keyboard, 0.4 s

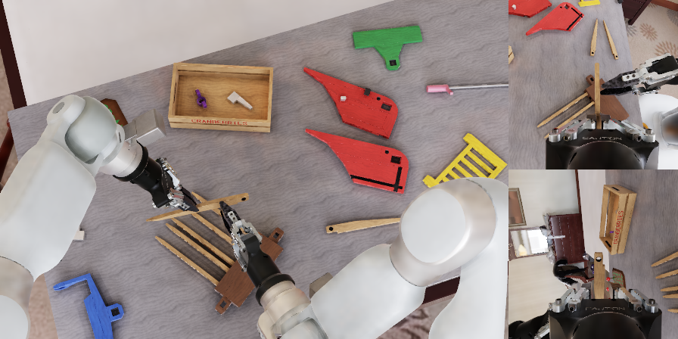R -54 1174 327, -48 30 82, 3 94 -33, 29. L -107 1173 333, 50 85 -17, 23 -33 -92, 7. Camera 1458, 0 95 33, 100 0 0

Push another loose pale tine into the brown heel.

R> d6 r4 s11 L> x7
